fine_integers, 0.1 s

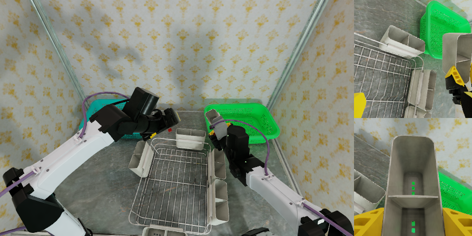R 394 -209 235, 94 11 -32, 25 -85 46, 51. L 335 19 318, 57 -43 -70, 11 -80 59, 90. Camera -100 -41 810, 70 2 -72, 3 -100 0
39382,-20880,23529,22638,7302,16768,5111,33524,1876,31819,24427,3782,7196,9012

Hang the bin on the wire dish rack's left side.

37941,-19085,25398,22003,6610,17616,1052,33877,1722,31260,24789,4514,6020,9104
